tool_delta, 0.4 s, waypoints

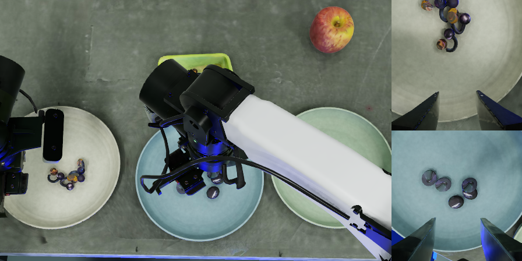R 27 770 216, 1 100 -2, 83 0 55, 38. L -251 790 221, 0 100 -1, 4 -1 -100, 30. Camera 866, 1 94 34, 100 -1 0

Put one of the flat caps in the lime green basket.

R485498571500501518501 L500500500500500500499
